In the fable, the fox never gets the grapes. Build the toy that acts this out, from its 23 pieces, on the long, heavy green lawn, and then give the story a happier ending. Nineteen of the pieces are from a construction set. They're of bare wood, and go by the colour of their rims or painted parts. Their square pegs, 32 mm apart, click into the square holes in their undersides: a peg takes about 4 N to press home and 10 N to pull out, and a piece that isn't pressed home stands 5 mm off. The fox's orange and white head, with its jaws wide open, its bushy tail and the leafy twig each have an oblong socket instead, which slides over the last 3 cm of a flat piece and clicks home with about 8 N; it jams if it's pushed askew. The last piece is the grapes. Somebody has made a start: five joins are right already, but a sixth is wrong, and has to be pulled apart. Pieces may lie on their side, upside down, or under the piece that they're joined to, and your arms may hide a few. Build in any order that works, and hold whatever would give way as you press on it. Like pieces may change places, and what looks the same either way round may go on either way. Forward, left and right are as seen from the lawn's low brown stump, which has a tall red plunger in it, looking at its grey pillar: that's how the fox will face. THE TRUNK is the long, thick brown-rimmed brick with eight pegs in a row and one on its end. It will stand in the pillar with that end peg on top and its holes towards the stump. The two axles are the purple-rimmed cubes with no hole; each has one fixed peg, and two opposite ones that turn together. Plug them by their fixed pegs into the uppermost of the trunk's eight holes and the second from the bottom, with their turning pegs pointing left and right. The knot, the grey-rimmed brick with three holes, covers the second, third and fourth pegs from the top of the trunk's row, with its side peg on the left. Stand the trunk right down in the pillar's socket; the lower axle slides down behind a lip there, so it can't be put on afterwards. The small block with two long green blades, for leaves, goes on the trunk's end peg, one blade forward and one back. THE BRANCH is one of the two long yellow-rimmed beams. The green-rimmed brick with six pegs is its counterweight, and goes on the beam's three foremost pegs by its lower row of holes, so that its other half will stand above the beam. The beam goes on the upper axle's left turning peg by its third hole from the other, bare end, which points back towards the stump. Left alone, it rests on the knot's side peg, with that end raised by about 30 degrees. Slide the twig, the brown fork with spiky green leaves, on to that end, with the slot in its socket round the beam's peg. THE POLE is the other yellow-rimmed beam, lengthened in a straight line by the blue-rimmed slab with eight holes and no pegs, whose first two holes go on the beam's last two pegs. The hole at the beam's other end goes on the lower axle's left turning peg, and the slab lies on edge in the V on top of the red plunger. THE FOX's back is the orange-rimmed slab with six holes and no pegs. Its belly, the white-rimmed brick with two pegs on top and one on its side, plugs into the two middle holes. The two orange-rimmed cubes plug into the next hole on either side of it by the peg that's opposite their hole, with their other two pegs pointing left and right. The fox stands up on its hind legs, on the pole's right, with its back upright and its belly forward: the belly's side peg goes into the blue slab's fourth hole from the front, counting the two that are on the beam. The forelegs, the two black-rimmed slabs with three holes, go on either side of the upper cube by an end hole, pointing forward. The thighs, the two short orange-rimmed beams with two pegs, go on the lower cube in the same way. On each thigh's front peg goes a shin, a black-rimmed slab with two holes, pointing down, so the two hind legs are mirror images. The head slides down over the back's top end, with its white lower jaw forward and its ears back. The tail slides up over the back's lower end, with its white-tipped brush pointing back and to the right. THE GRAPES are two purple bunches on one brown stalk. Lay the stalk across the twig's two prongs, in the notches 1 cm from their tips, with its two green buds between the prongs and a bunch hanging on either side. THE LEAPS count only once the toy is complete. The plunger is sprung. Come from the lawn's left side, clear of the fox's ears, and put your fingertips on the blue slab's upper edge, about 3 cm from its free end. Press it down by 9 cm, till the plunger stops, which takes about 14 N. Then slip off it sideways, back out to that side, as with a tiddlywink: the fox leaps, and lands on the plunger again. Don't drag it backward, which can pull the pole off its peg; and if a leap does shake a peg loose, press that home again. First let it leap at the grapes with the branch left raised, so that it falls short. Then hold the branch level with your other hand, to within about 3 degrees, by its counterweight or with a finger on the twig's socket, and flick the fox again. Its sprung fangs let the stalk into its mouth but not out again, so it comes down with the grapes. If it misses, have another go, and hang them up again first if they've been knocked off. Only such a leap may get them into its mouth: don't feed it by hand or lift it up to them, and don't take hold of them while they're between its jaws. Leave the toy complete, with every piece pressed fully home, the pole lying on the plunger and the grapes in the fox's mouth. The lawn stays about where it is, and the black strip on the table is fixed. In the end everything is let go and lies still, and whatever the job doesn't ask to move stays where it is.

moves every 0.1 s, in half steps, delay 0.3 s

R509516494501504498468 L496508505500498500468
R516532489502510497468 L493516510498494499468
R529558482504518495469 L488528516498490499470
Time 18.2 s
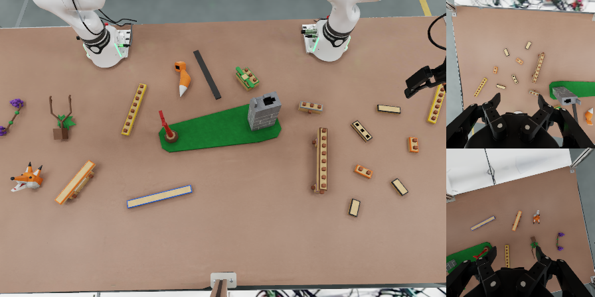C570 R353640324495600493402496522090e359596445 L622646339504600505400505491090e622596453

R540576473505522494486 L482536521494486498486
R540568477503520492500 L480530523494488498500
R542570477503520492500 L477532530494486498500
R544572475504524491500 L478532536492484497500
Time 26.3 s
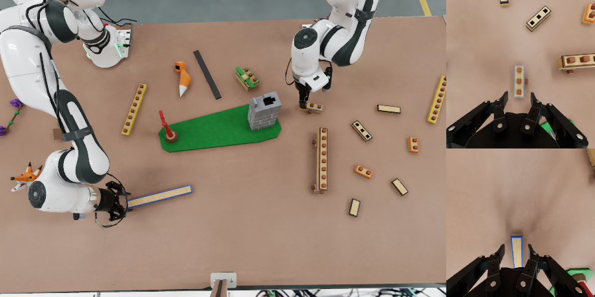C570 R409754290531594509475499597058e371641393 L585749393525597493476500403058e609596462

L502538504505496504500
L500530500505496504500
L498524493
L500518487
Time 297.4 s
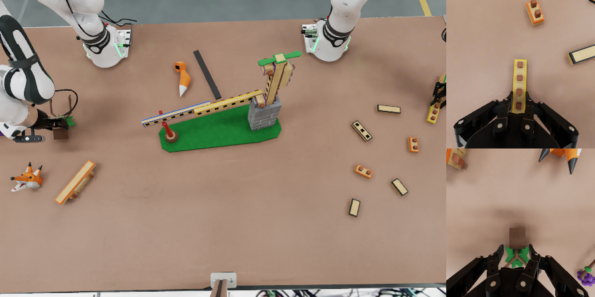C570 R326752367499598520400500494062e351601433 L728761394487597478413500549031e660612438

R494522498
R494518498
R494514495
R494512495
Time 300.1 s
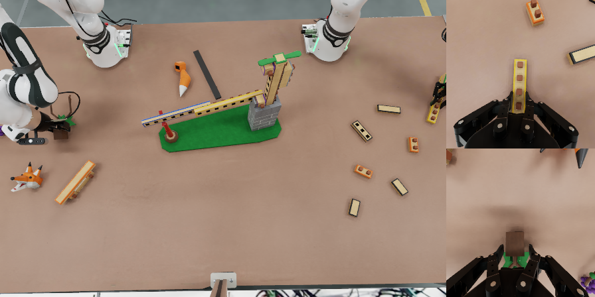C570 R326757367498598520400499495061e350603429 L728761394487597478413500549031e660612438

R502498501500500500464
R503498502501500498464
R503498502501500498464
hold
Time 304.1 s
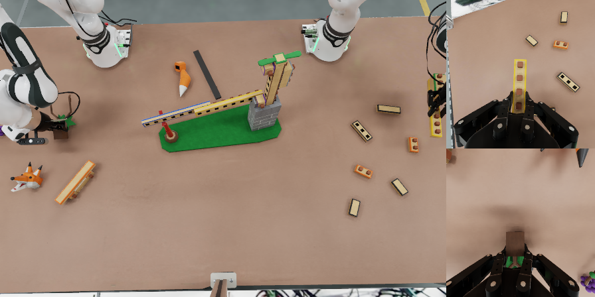C570 R326757367498598521400499495036e350603429 L691724362501594467404510525031e631595459

L457460451497494498490
L453458450495492496490
L451456449495492496490
L443454443494490498490
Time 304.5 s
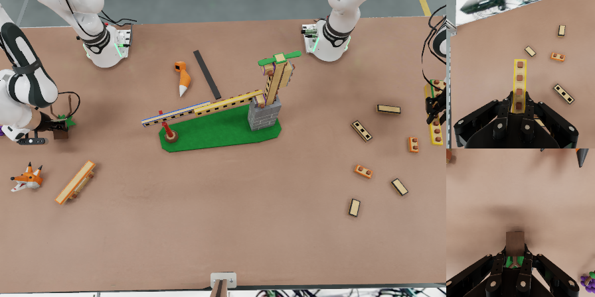C570 R326757367498598521400499495036e350603429 L685720353502594465403510522031e629595459

L452460454497492498490
L449458455496492499490
L446458455496492499490
L440454450494492498490
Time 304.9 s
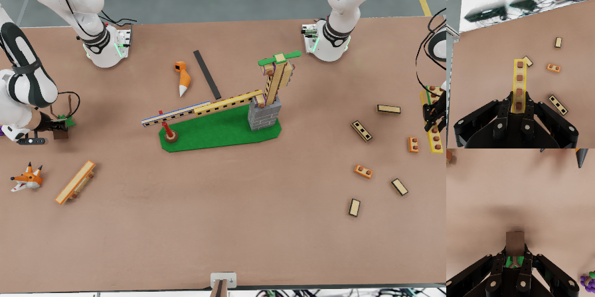C570 R326757367498598521400499495036e350603429 L678715344503592462402510518031e628595458

L450462460496494499490
L445460459496494499490
L444460458496492499490
L436456452494490501490
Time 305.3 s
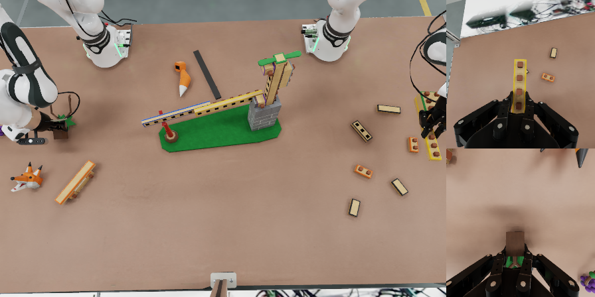C570 R326757367498598521400499495036e350603429 L670711336503591459401509514031e627595457

L446462462496492499490
L443464463496494499490
L440464463496494499490
L432460457494492501490
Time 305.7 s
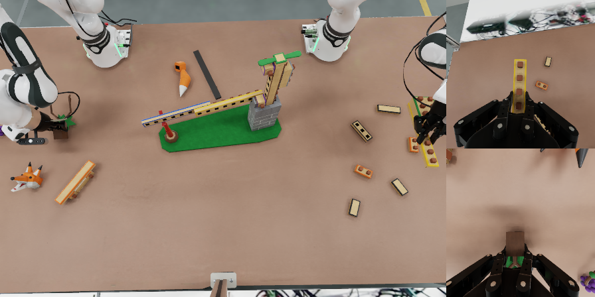C570 R326757367498598521400499495036e350603429 L661706329502590457401508511031e625595457

L443466465494492501490
R500488500 L439466465494492501490
R500476500 L437466463494492501490
R501464498 L428462459494492501490
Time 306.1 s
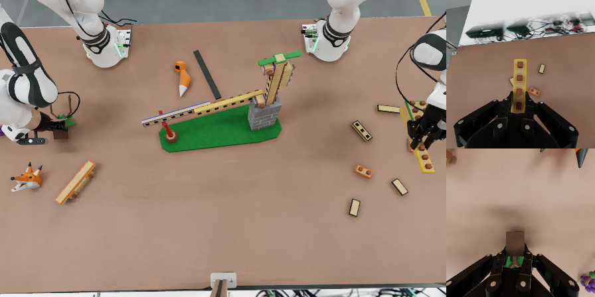C570 R326757367498598521400499495036e350603429 L652702323502589454400506508031e624595457

R501466498 L441468466494494501490
R507456498500502500490 L438470466494494501490
R515448496502504501490 L435470467496494502490
R521440496502506501490 L425468464495492504490
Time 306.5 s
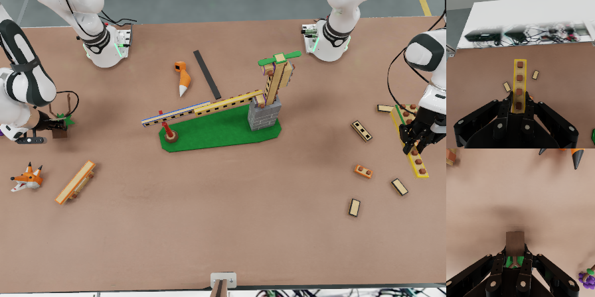C570 R326754367498598521400499495036e351602431 L642697318501587452400504505031e622595456

R519450494502508501490 L437474468496494502490
R530444490503512502490 L433474470496494502490
R541440488508518503490 L430474470496494502490
R549436484508520503490 L424472468495494504490
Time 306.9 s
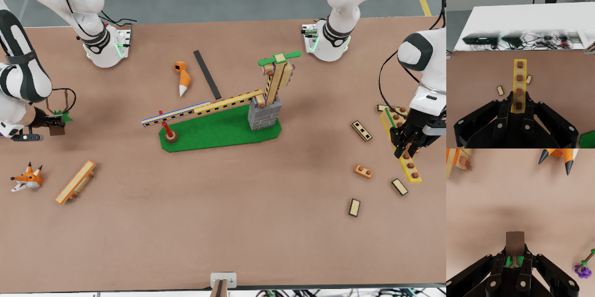C570 R328747367499598522400500495036e352600436 L632693314500586449400501502031e621596456

R540446483506518505490 L436476472496494502490
R535452483505516504490 L444478475498496503490
R528460486505516504490 L453482480499496502490
R525466486505516504490 L458484483499496502490
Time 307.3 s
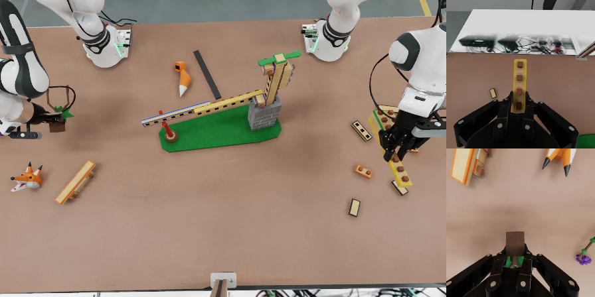C570 R334738367501597525400501501036e355598442 L621689310498585447400498500031e620596455

R521470486505514504490 L461486486
R516474485505512504490 L467488488500496500490
R514480485504512505490 L473490490
R511482486502510504490 L477492490
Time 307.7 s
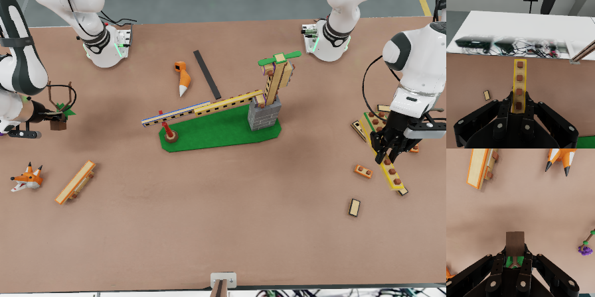C570 R339732367502596528400500506036e356597444 L614687308497584446400496499031e620596455

R510484487502510504490 L479492492501496498490
R510484487502510504490 L479492492
R510484487502510504490 L478492493501496498490
R505488486502510504490 L484494495
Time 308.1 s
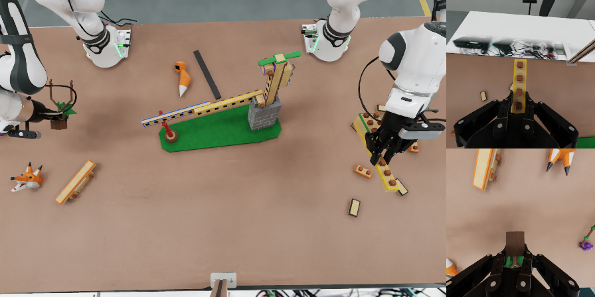C570 R342728366503595530400500509036e357597445 L610686306496583445400494499031e619596454

R501492488500508503490 L490494497
R498496489500506503490 L495496496
R497498490499506504490 L497496498
R496500489499506504490 L497496498
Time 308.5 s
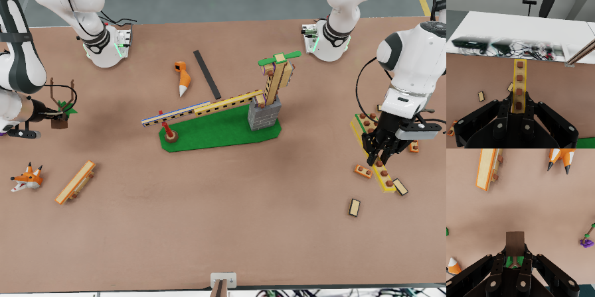C570 R344726366503595531401500511036e357596446 L607685306495583444400493498031e619596454

R496500489499506504490 L498498499
R496500489499506504490 L498498499
R496500489499506504490
R496500489499506504490 L498498499
R496500489 L498496499
R496500492 L498496499
R496502495
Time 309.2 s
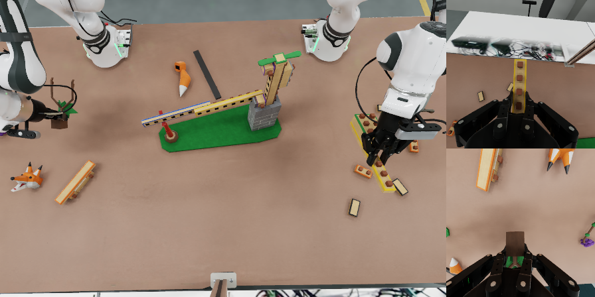C570 R344726366504595530401500512036e357596446 L607685306495583444400493498031e619596454

R495504496
R497504498
R497504498
R497504498
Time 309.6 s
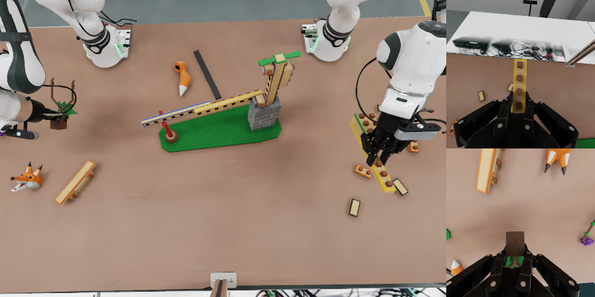C570 R344725365503595530401499514036e357596446 L606684305496583445400494497031e619596454

R497504498
R495504496
R494504498
R494504498
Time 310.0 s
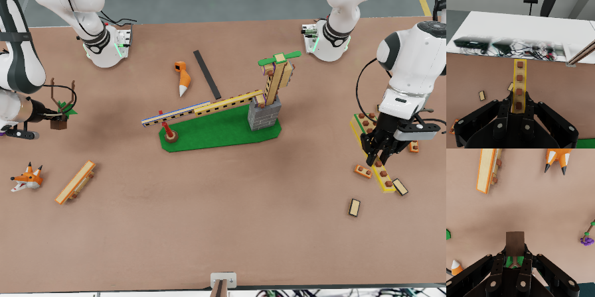C570 R344725365503595530401499514036e357596446 L606684305497584445400495497031e619596453

R494504498
R494504498
R515482496504504501490 L471494496498498503490
R535460493509510502490 L442486491496498505490
R553440489512516501490 L416478489497496508490
R550446490508514499490 L426480489497498508490
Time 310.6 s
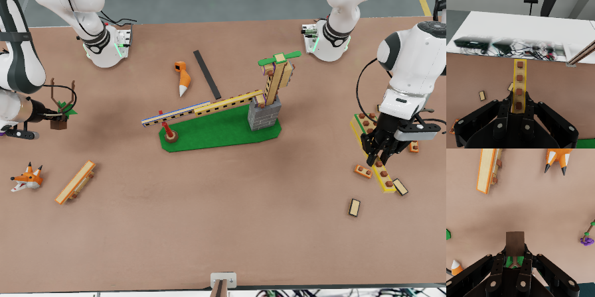C570 R344725364503595530401499515036e357596446 L606684305497584445400495497031e619596453

R554444491507514498490 L424482491497498508490
R559440494508518496490 L423482493497498508490
R565432496511520496490 L413482493497496508490
R554442498508516496490 L428486493498498506490
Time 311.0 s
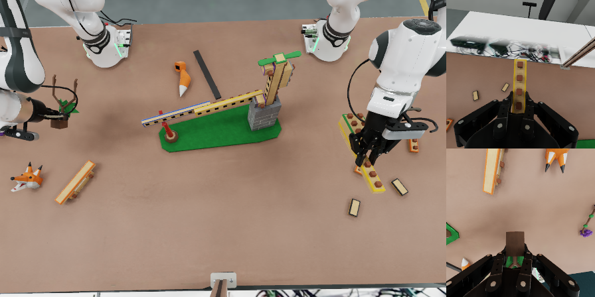C570 R350718363503594534402496520036e358596445 L596682304496582444400492495031e618596453

R556440495508516496490 L425486497500498507490
R561440495508518496490 L421486499500498507490
R568432496511522496490 L413484500498498509490
R556446495508516496490 L426488499500498507490
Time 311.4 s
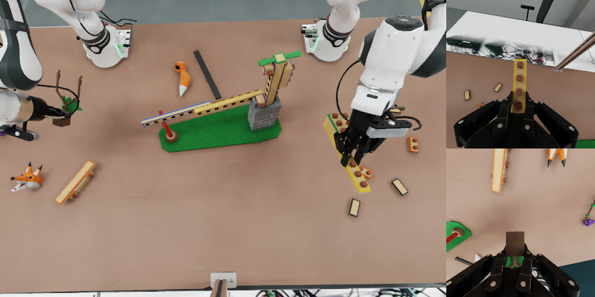C570 R357711362506593537404495527036e359596445 L586679304494581442401489494031e618597452

R560446493508518496490 L422488504500498507490
R568448493511520496490 L419488505500498507490
R576444492514524495490 L410486507501498508490
R563458489511518496490 L425490507500498507490
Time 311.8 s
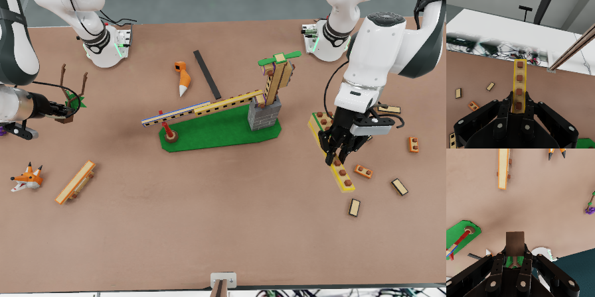C570 R366701361509591541407493536036e360596445 L573677304492581442401485492031e617597450

R566462485511518496490 L423490510500498507490
R573466482514522495490 L419490512500498507490
R583464482516526495490 L408490516501498508490
R568472483514520495490 L422492514502500507490
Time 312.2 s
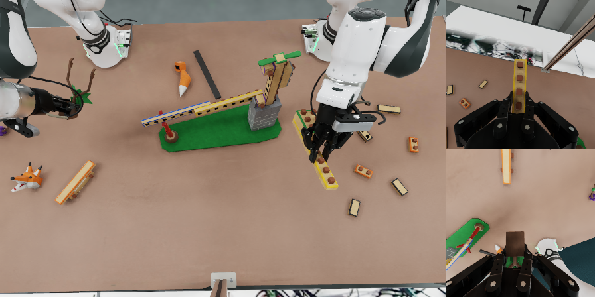C570 R375693360513589543411491545036e361597445 L562675305491580441402482490031e616597449

R570470483514520495490 L420492517502500507490
R576468482514522495490 L418494519501500506490
R584460481516524495490 L409494525501498506490
R569468481514520495490 L424496521
